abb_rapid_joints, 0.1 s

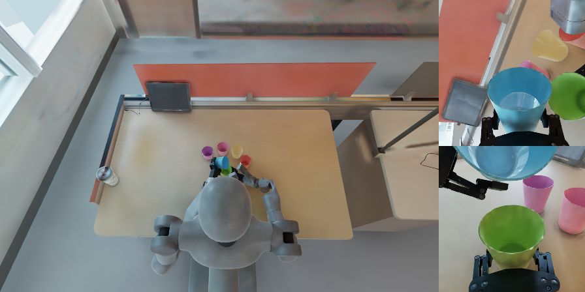R joints 1 14 -14 -80 1 -2 51, 422 -4 50, 41 87 -29, 91 -42 0, 60. L joints 13 10 35 -119 64 39 -18, 433 51 169, 92 -15 -35, -38 -44 -82, 61. Camera -105 16 1366, 48 2 -88, 3 -100 0
T_ROB_R: MoveAbsJ [0.8,13.7,-14.5,-80.2,1.3,-1.8,51.2], vmax, fine, tool0;
T_ROB_R: g_MoveTo 60.5;
T_ROB_L: MoveAbsJ [12.6,10.0,35.4,-119.4,64.3,39.0,-17.9], vmax, fine, tool0;
T_ROB_L: g_MoveTo 60.8;

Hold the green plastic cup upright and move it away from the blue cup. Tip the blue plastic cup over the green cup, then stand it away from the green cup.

T_ROB_R: g_MoveTo 19.9;
T_ROB_L: MoveAbsJ [15.3,8.9,29.4,-120.6,53.9,33.8,-16.7], vmax, fine, tool0;
T_ROB_L: g_MoveTo 19.0;
